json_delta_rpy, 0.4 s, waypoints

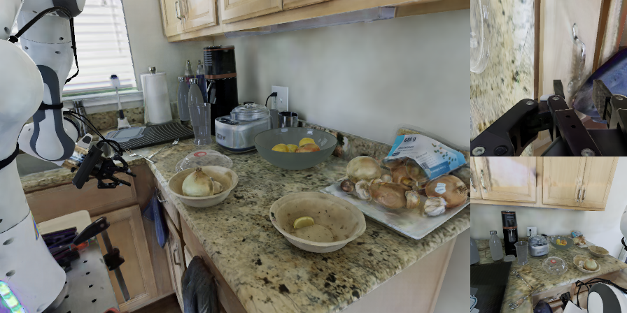R 286 478 -10, 77 -8 -63, -63 3 -78, 34. Camera 122 -482 412, 51 78 -37, 83 -56 -5

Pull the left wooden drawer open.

{"arm": {"position": {"x": 27.8, "y": 7.0, "z": -71.5}, "rotation": {"roll": 0.7, "pitch": -8.3, "yaw": -0.4}}}
